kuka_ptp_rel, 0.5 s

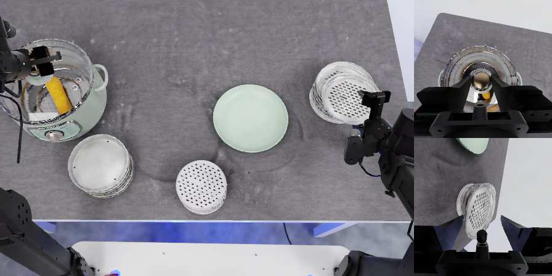R joints -18 85 36 14 -23 -105, 389 -360 99, 84 14 -52, 52 8 85, 86. L joints 13 104 100 -51 2 0, 455 408 200, 56 11 -82, 21 -98 2, 45. Camera -1 -3 884, 37 2 -93, 0 -100 -2

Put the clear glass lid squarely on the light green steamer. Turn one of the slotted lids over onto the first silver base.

R: PTP_REL {A1 0.02, A2 -1.15, A3 1.17, A4 -2.34, A5 0.02, A6 0.01}
R: GRIP(45.7)
L: PTP_REL {A1 -0.02, A2 -0.59, A3 -0.62, A4 0.57, A5 0.16, A6 -0.15}
L: GRIP(84.3)
